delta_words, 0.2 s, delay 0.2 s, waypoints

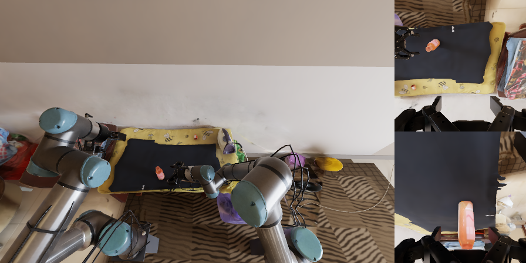R -183 893 400, -80 55 24, -29 0 -96, 87. L -393 576 432, 1 89 46, -100 -1 4, 87. Camera 1049, 0 77 64, 100 0 0

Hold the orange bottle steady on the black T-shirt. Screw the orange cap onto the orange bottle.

R left 2 down 2 near 5 tipaway 0
